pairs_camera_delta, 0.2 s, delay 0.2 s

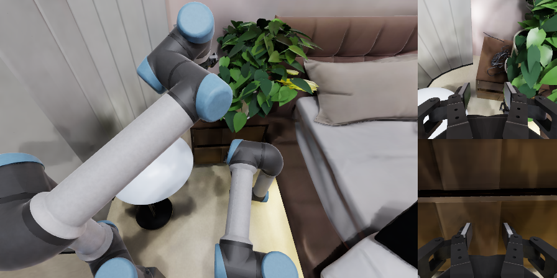R 155 100 1344, -4 -49 87, 100 -3 3, 42. L -44 -239 687, -6 -1 100, 98 -21 6, 46. Camera 1187, 0 -68 -73

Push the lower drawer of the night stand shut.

R: position x=-3 y=-5 z=+15 rotation rx=-0.4 ry=-0.1 rz=+0.1 grip=-1 | L: position x=+0 y=+0 z=+0 grip=+1
